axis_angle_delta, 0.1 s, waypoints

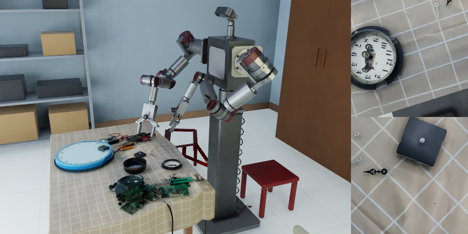R 452 -103 125, 29 26 -92, 69 -72 2, 83. L 331 30 204, 43 -12 -90, -30 -95 -1, 82. Camera 895 1676 916, -32 -88 -34, -94 34 0

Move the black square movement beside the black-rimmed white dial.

right position: 0.5 0.7 0.0; rotation: -0.97 0.03 -0.24 0.3
left position: 0.3 -0.5 -0.2; rotation: 0.70 -0.38 -0.61 0.4
